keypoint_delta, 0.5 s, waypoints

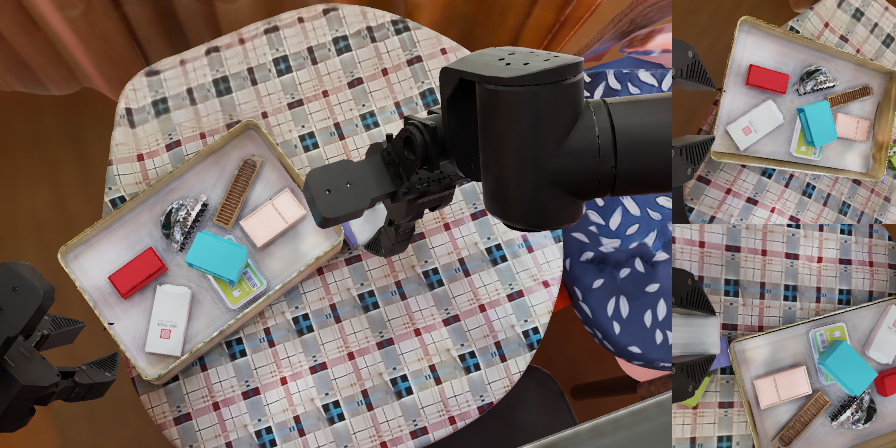R 39 872 225, -23 97 -10, -38 1 92, 37. L -260 834 81, 22 94 26, 76 0 -65, 44. Camera 970, 0 97 25, 100 0 0

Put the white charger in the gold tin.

R408497523488499526510498455 L500500500504500497497500503
